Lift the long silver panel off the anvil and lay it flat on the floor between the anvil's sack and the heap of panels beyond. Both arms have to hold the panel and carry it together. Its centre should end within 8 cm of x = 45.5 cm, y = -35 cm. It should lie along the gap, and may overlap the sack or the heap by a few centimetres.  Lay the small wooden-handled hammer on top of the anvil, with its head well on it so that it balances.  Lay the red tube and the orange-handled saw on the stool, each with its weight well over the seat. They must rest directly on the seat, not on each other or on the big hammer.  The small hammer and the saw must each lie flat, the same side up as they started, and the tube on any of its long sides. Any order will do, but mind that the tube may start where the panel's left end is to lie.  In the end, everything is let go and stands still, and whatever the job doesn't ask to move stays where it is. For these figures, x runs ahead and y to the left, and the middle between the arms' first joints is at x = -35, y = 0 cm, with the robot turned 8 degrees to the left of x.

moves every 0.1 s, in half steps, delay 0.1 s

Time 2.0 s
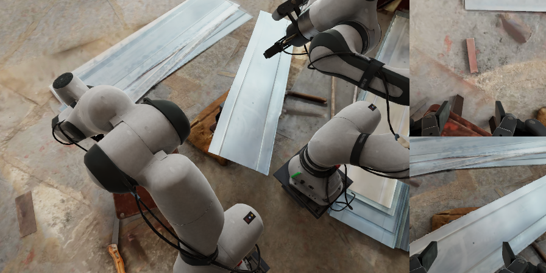C563 R559668419468588536576501565089e648620296 L403750376511599500558494581066e468621306

L466614532488490493500
L467612530488490493500
L465610529488490493500
L473582525491492495500
L481558518494494498500
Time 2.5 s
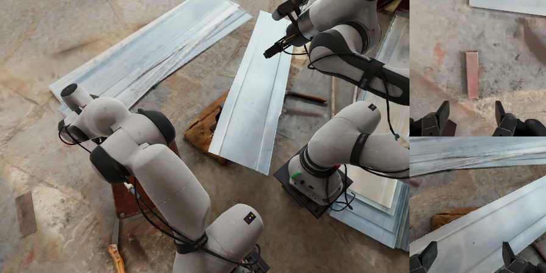C563 R559668419468588536576501565089e648620296 L395780383518598491550499587066e458649317

L490518510
L494502501
hold
hold
hold
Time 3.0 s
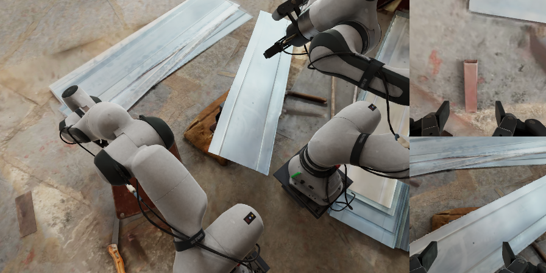C563 R559668419468588536576501565089e648620296 L393785384518598490548500588066e456660319

hold
L502528497
L505558494
L504574495
L501564498
L500536503
L502526501
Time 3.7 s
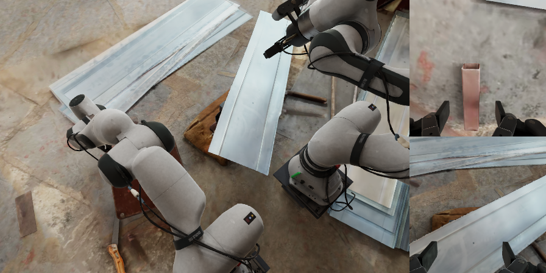C563 R559668419468588536576501565089e648620296 L395798382518598489548501588066e455667320

L502522501
L503520502
L501510506501498498460
L499506504501498498460
L499502502500500500460
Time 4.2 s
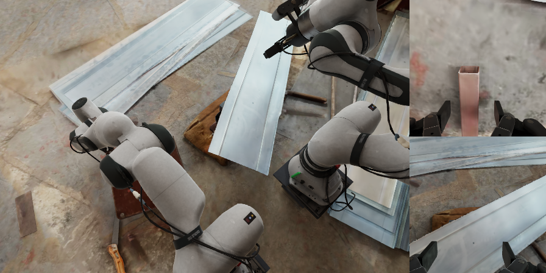C563 R559668419468588536576501565089e648620296 L395802382518598490547501588058e455671320

L500502500500500500460
L499502502500500500460
L499502502500500500467
L499502502502500501476
L499502502502500501476
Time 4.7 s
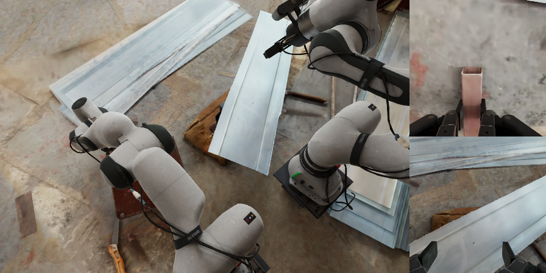C563 R559668419468588536576501565089e648620296 L395802382519598489547501588025e455670320

L500480500502500501476
L499458502
L502424501
L503410500
L504426498
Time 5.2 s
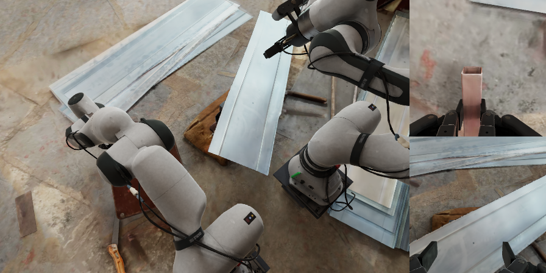C563 R559668419468588536576501565089e648620296 L395792383518598490547500588025e456663319

L502446497
L501480498
L501496498
hold
hold
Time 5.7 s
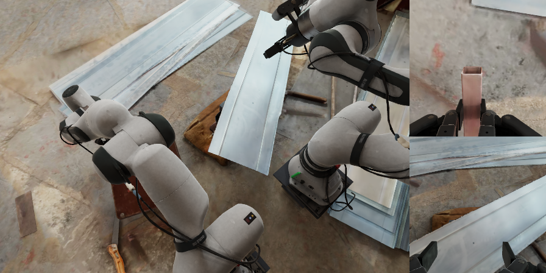C563 R559668419468588536576501565089e648620296 L395782382518598490547500588025e457653318

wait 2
L497466500
L497432500
L502384497
L506366492
L516372472498502496490
